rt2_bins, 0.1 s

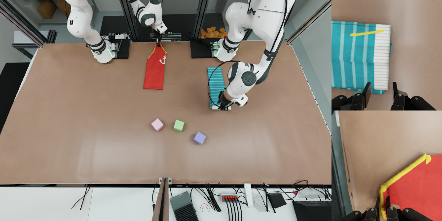R -140 -54 24, 0 1 -100, 100 -7 0, 12. L 485 401 73, 0 0 -100, 100 2 0, 40. Camera 824 29 937, -33 -2 -94, 0 100 -2

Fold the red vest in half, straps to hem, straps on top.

0 137 127 151 127 133 128 255 128 128 128 128 128 128 140
